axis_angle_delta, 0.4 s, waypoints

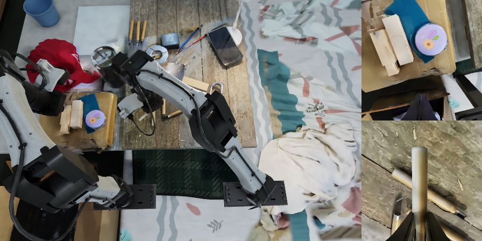R 294 130 73, -8 0 -100, 82 56 -7, 11. L 249 376 205, 15 -6 -99, -26 -96 1, 0. Camera -14 23 824, 33 0 -95, -2 -100 -1

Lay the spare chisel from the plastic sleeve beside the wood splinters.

right position: -3.7 4.3 -0.6; rotation: 0.19 0.17 0.97 31.4; gripper: 0.7
left position: 0.0 0.0 0.0; rotation: -0.56 -0.79 -0.26 0.1
